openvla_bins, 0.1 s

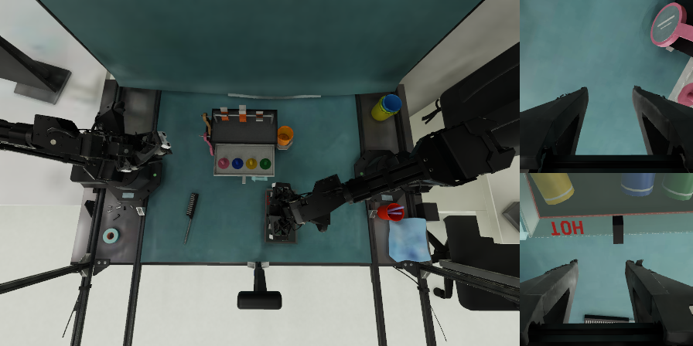R 37 117 629, -22 18 96, -6 98 -20, 35. L -291 -54 610, 25 0 97, 87 -44 -22, 34. Camera 783, 1 -21 -98

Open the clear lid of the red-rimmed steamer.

129 130 128 127 129 127 131 128 128 128 128 128 128 129
